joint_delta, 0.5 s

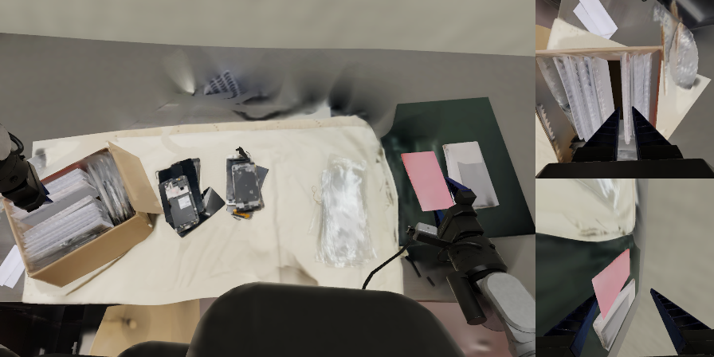R joints 13 -57 14 -99 52 6 -76, 410 -414 83, 87 13 -47, 47 6 88, 92. L joints -40 77 -42 -58 84 76 -25, 335 570 94, -8 13 -99, 82 57 1, 24. Camera 146 8 871, 33 2 -94, 6 -100 0

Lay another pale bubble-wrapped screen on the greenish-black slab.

R478445553486458536509502 L500491497510497494504499
